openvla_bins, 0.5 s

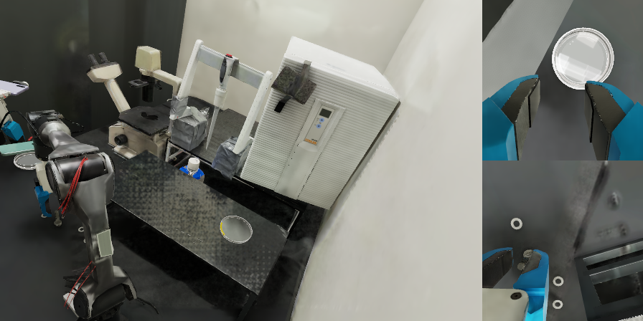R -565 151 834, -33 73 60, 72 -21 66, 26. L -798 -57 945, -27 59 77, 96 24 15, 44. Camera 782, 27 -79 -54

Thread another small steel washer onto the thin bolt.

103 109 146 132 131 135 44 128 128 128 128 128 128 71
